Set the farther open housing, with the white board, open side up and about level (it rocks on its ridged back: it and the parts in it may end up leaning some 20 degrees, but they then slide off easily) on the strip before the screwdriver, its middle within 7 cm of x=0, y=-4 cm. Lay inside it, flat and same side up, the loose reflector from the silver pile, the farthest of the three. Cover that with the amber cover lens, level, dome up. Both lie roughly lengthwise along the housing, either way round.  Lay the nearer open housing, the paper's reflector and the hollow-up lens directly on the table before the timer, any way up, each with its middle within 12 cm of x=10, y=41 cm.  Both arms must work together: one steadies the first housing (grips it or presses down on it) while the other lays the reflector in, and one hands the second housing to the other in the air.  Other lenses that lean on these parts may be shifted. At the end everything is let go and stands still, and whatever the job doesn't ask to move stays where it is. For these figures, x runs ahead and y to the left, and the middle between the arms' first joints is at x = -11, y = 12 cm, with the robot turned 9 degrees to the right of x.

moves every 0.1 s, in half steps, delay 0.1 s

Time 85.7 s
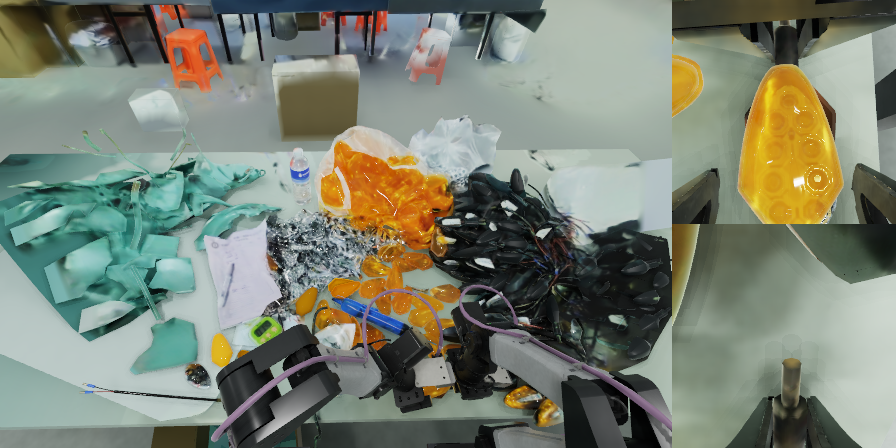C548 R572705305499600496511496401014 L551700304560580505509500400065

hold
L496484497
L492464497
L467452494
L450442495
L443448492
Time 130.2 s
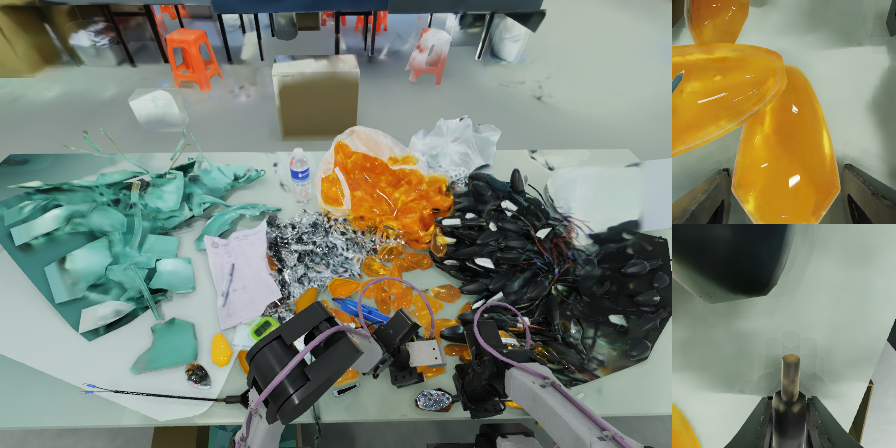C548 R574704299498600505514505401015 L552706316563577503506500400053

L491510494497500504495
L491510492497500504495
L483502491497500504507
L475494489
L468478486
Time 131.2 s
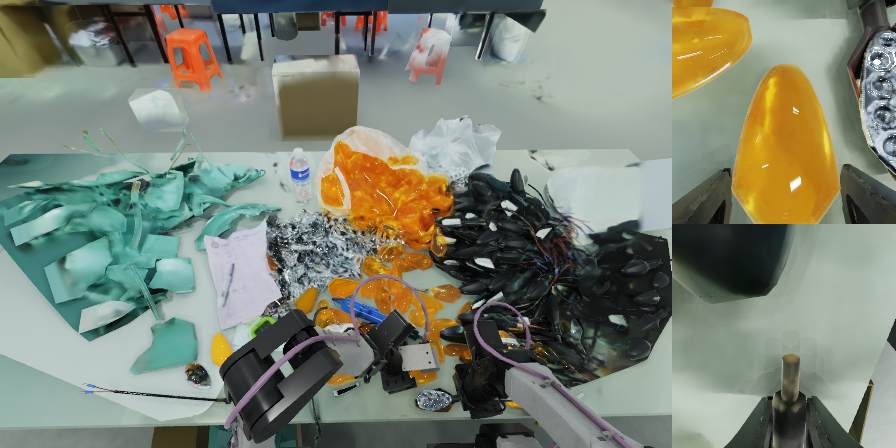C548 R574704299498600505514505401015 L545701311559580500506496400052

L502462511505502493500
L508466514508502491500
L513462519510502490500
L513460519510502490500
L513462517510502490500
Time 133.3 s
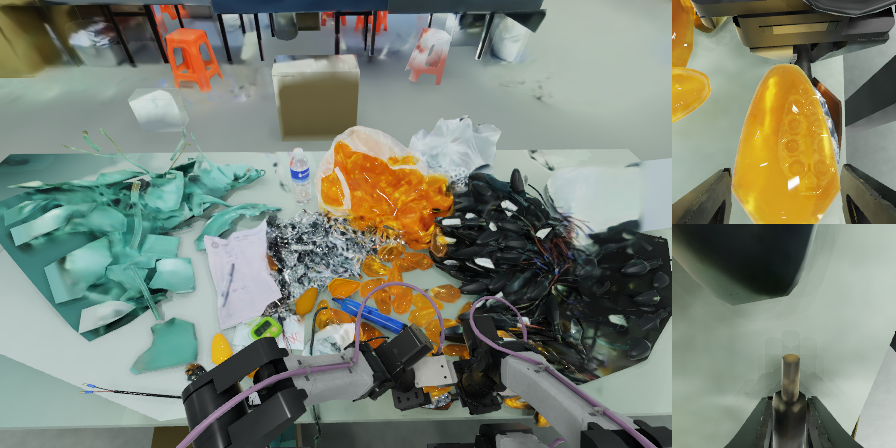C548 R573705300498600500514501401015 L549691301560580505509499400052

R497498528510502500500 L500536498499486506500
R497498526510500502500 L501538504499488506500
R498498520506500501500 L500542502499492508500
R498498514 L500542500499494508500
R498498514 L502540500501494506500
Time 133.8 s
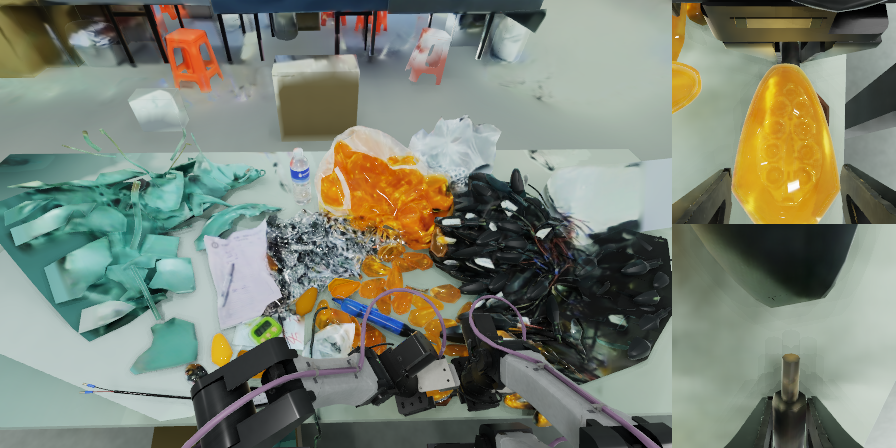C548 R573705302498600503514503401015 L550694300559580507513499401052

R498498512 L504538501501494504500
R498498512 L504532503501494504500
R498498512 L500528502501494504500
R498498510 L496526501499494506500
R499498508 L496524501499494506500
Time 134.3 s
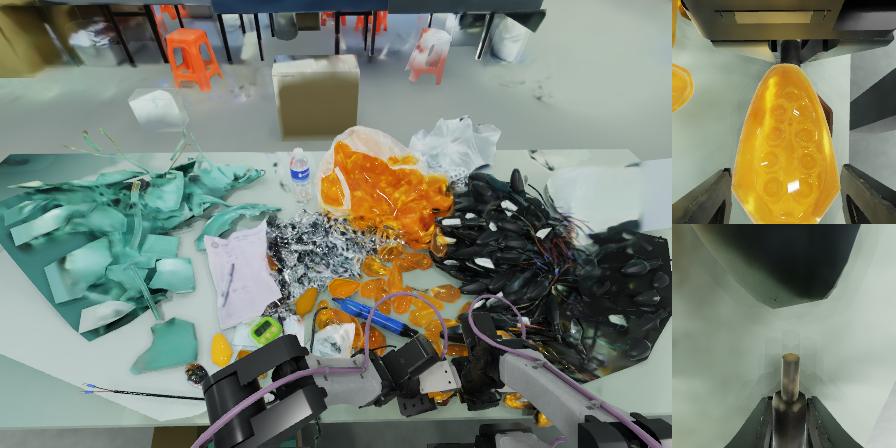C548 R573705302498600503514503401015 L551696300560580507513499401052

R499498506 L494524499499494506500
L494524499499494506500
L494520499499496506500
R499498496 L494514501
R499498496 L494510501
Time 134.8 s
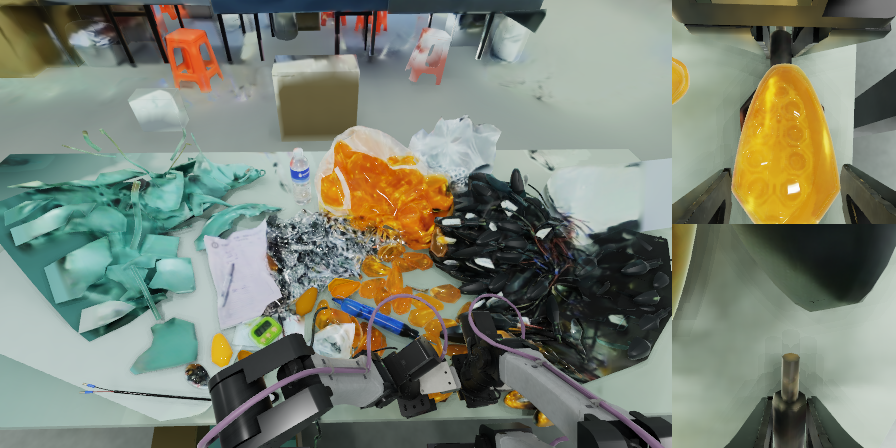C548 R573705304498600505513506401015 L551698301558581508515499401052

R499498496 L496506499
R499500496 L496504499
R501500496 L496504497
L498502498
hold
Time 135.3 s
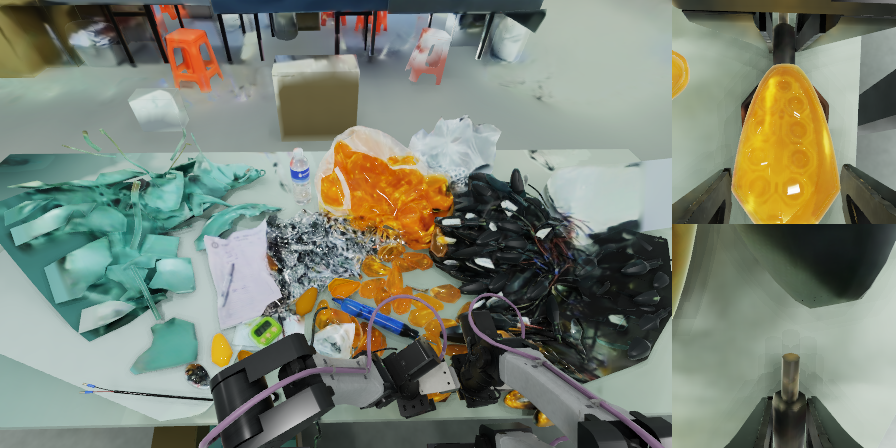C548 R573705304498600505514505401015 L551699301557582508516499401052

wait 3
L506500499
L512500500
L514500501
L512500502
L509504504
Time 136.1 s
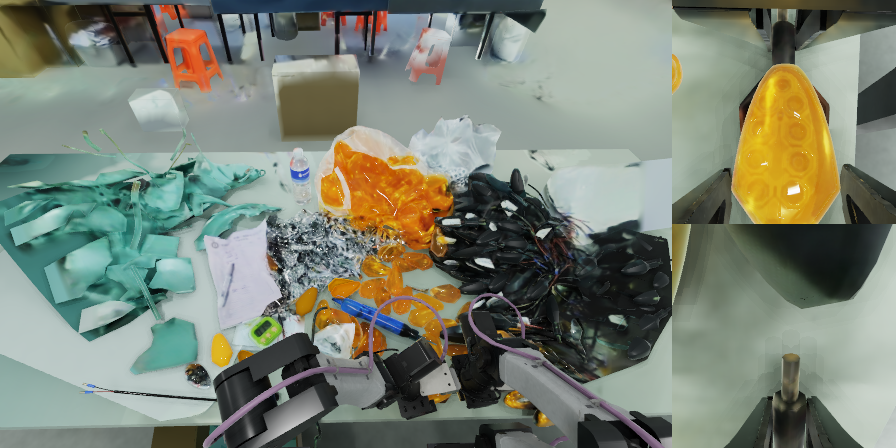C548 R573705304498600504514505401015 L551700300557582508515499401052

L508502503
L506502503
hold
hold
hold
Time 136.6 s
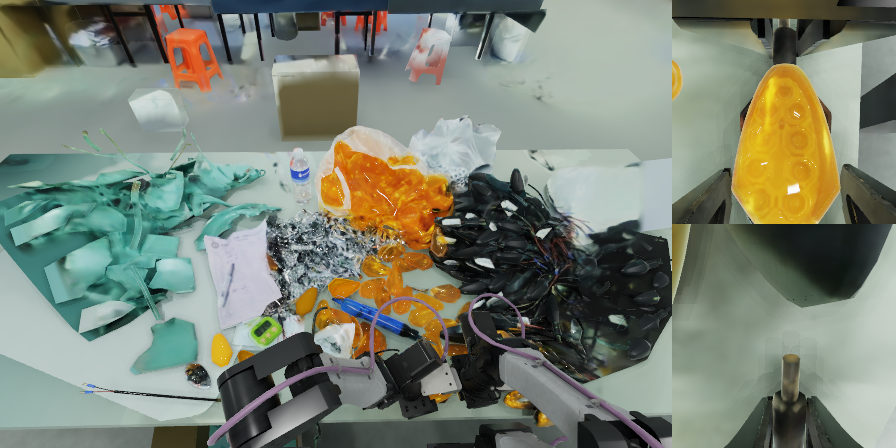C548 R573705304498600504514505401015 L552700301558581508515499401052

hold
hold
R500500500500500500506 L500502498
hold
hold
L498500498500498500514
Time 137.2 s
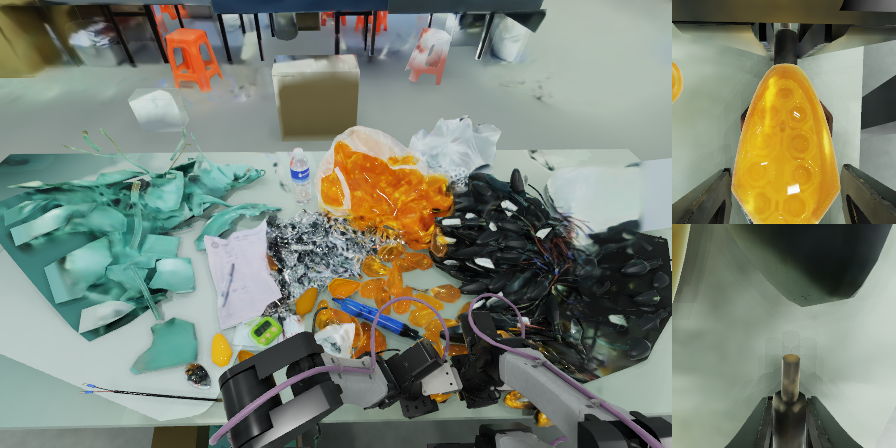C548 R573705304498600504514505401014 L553700301558581508516499401052

L498500498500498500512
L500500500500500500507
hold
hold
hold
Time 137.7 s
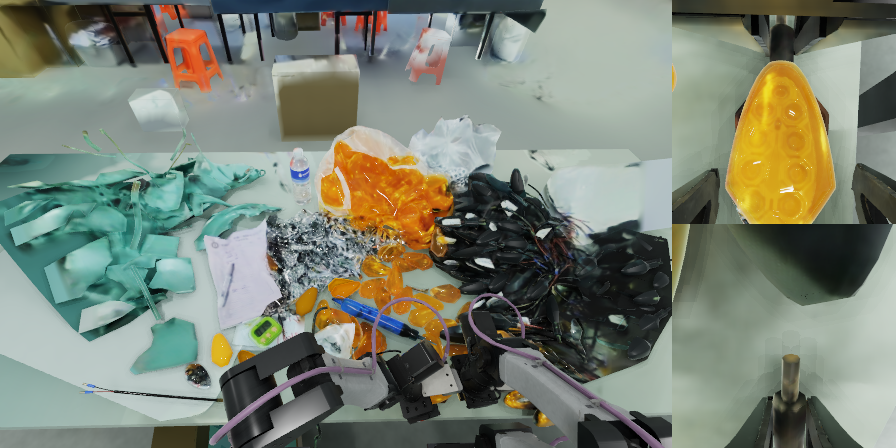C548 R573705304498600504514505401014 L552701300557582508516499401065

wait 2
L500478500
L496460499
L470450497
L456440496
L446446496
L441470491
L446486486
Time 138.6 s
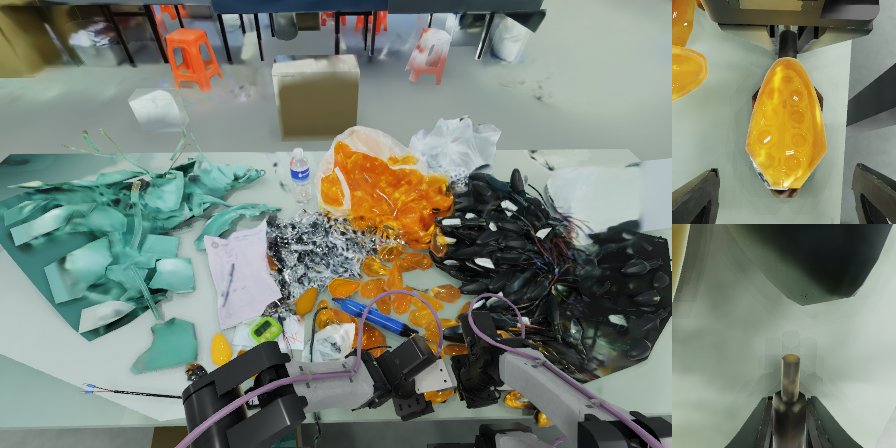C548 R573705304498600504514505401014 L547692300558581510517500402065

L454490486
L462488487
L469486490
L473488491
L475488491
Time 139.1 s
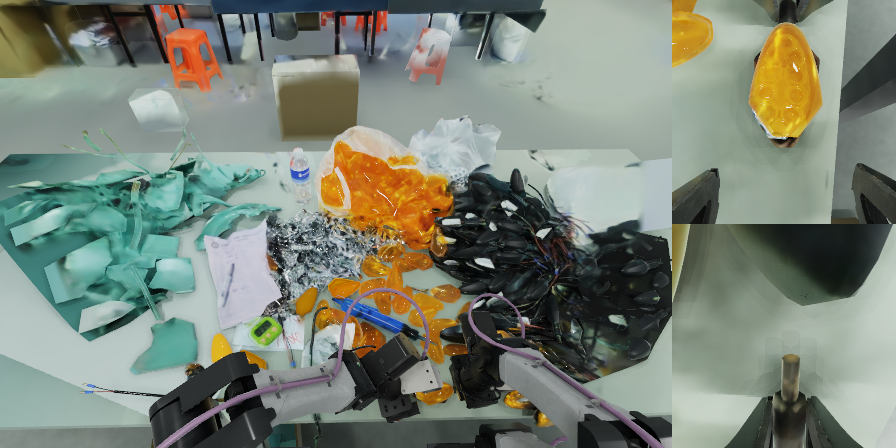C548 R573705304498600504514505401014 L540691299557582509517499402065

L475488491
L475488491
L479490492
L485494493
L489496492
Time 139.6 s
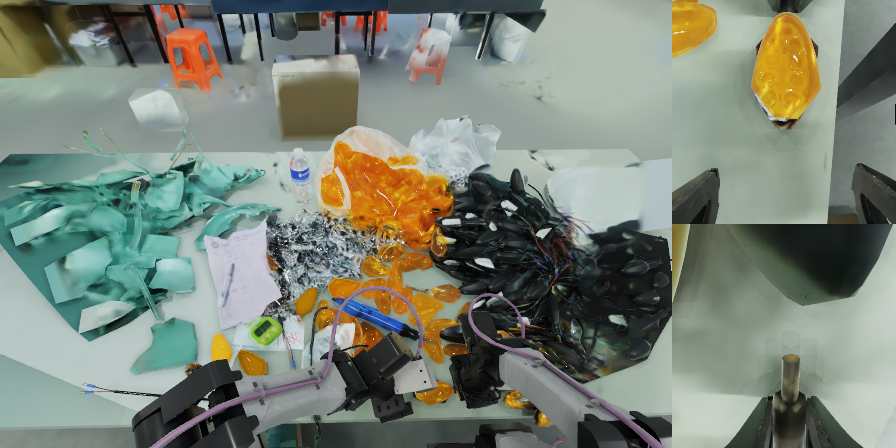C548 R573705304498600504514505401014 L537689299557582509517499401065

L493496493
L493496495
L493494495
L495494495
L496496497
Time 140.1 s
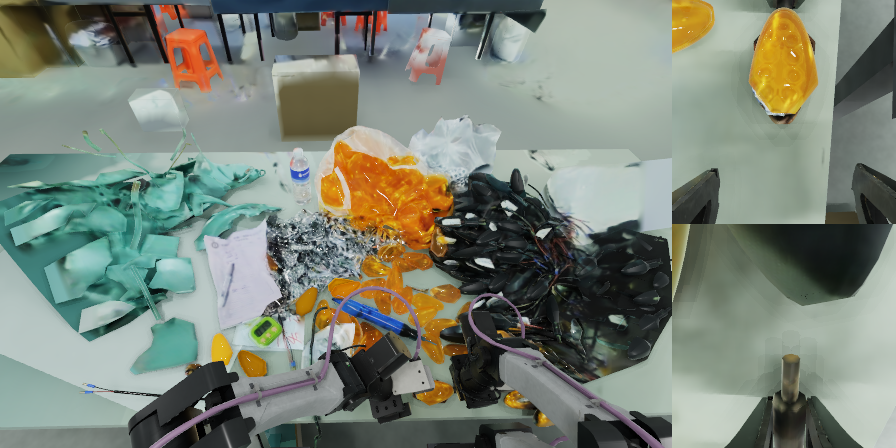C548 R573705304498600504514505401014 L536689298557582509516499401065

hold
hold
hold
hold
hold
R500500500500500500514
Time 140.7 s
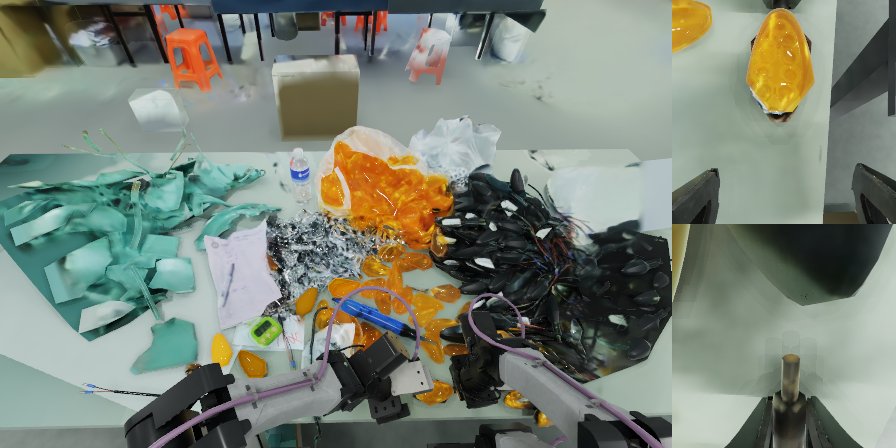C548 R573705304498600504514505401014 L535689298557581508515499401065

R500500500500500500506
hold
hold
hold
hold
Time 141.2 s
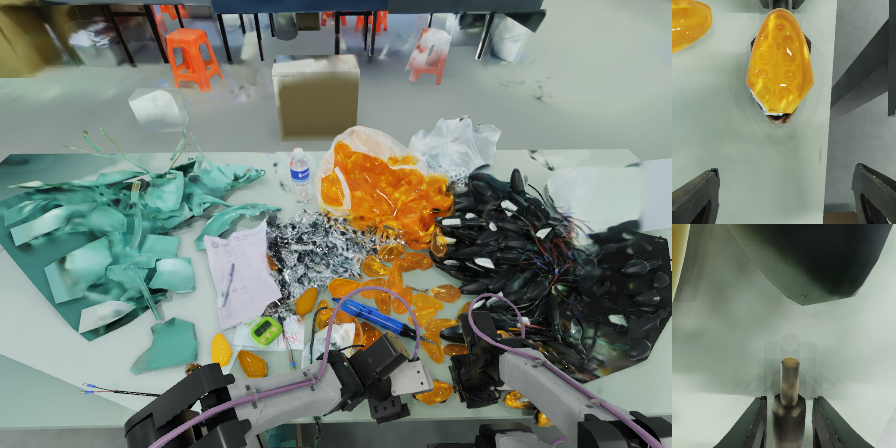C548 R573705304498600504514505401021 L535689298557581508515499401065

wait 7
R500500500500500500511
R500500500500500500511
R500500500500500500507
hold
hold
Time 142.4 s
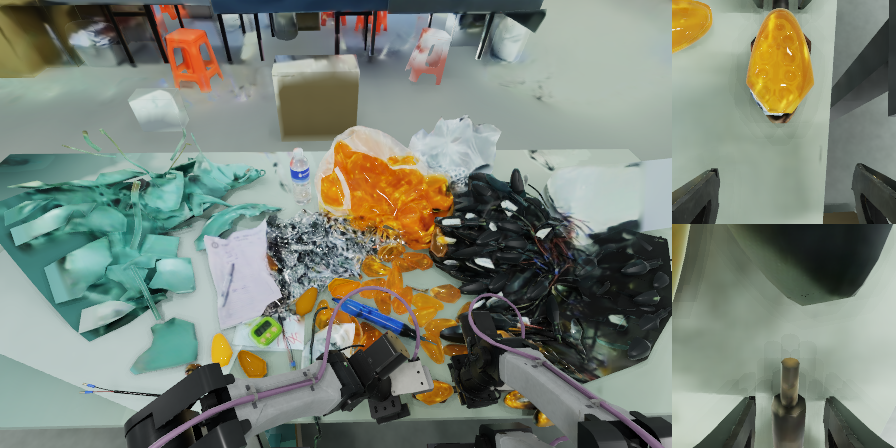C548 R573705304498600504514505401032 L535689298557581508515499401065

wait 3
R502480500
R506460501
R513434504
R522422500
R536410492492498499500
R543404487490496500500
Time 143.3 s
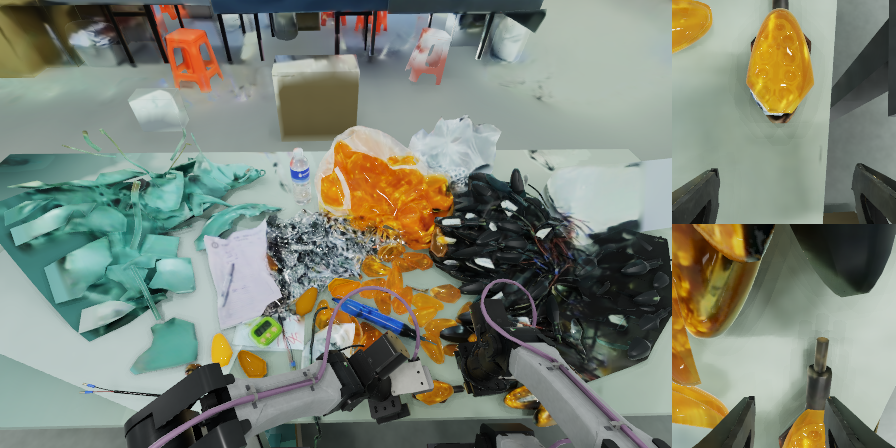C548 R575693308498600510512510401032 L535689298557581508515499401065

R530434481488496500500
R511470474487492502500
R495500469485492503500
R494504475489496502500
R497504483493498503500
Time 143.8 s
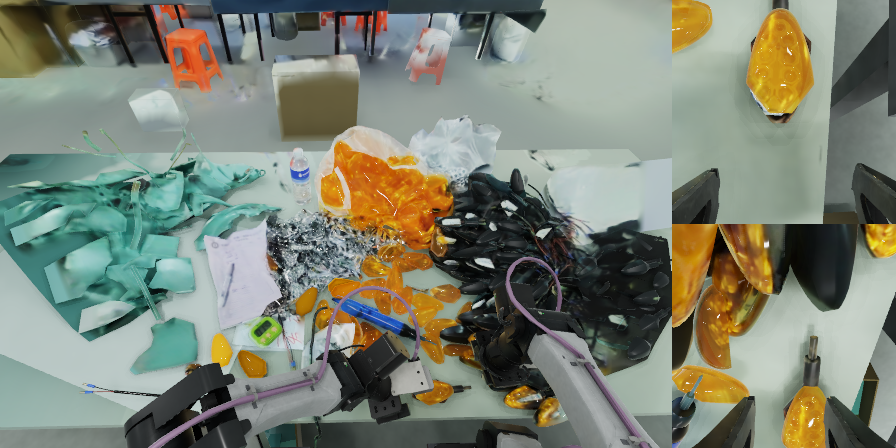C548 R580683308499600507513508401032 L535689298557581508515499401065

R496504487
R497504491
R497502493
R497502495
R498502498
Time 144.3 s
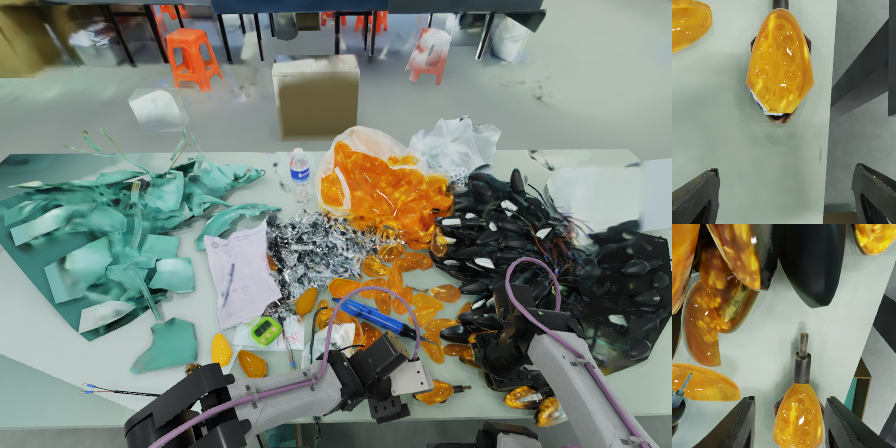C548 R580683307498600505514505401032 L535689298557581508515499401065

hold
hold
hold
hold
hold
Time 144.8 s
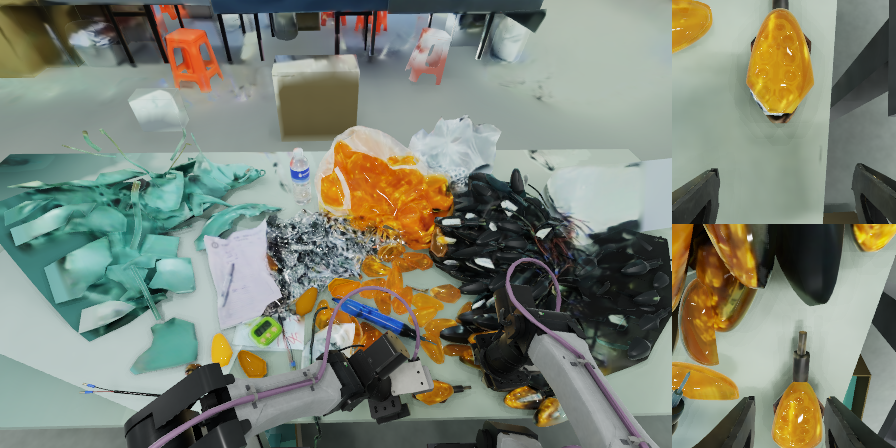C548 R580683307497600505514505401032 L535689298557581508515499401065

hold
hold
hold
hold
hold
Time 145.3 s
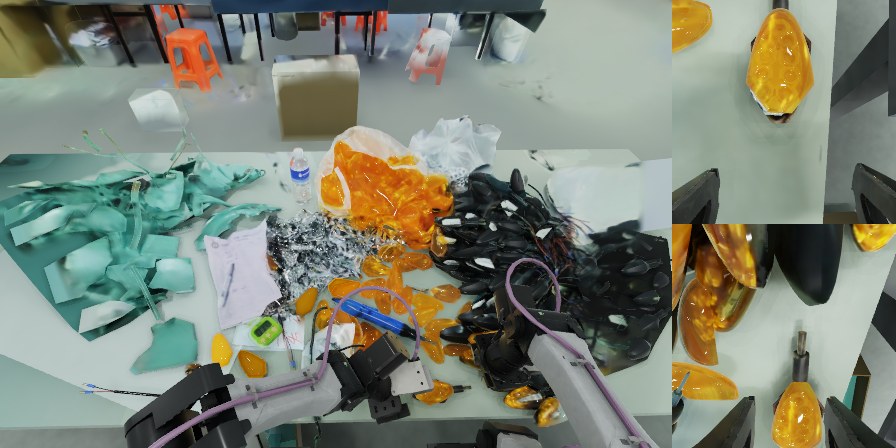C548 R580683307497600505514505401032 L535689298557581508515499401065

hold
hold
hold
hold
hold
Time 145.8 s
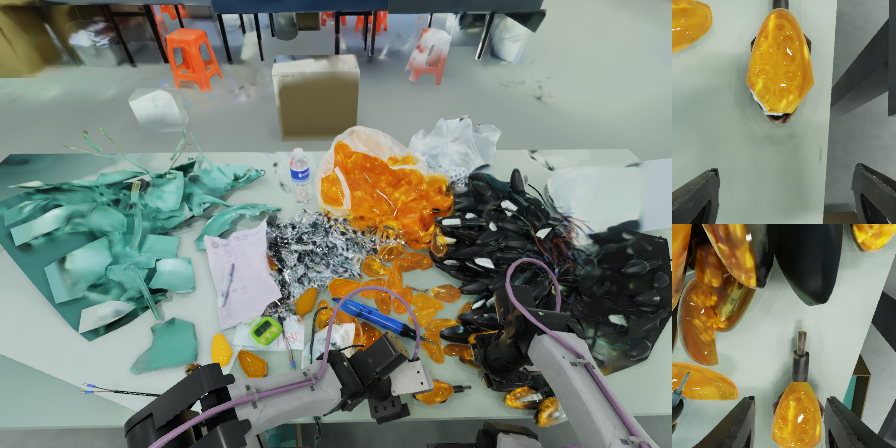C548 R580683307497600505514505401032 L535689298557581508515499401065

done
